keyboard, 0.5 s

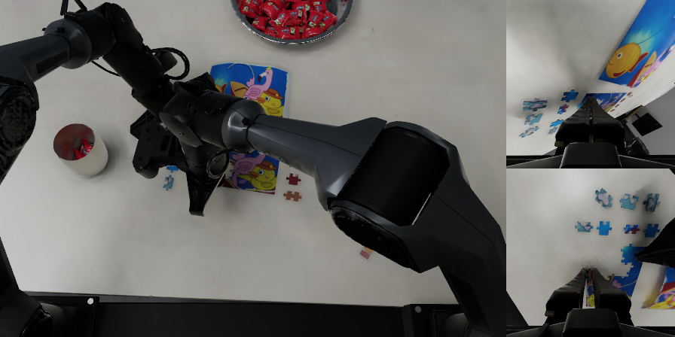R -65 680 243, 2 100 -2, 16 2 99, 12. L -92 688 333, 55 80 -23, 82 -46 34, 0. Camera 704, 0 93 36, 100 0 0

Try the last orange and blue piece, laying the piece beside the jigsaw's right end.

R> d1 f5 s1 x12
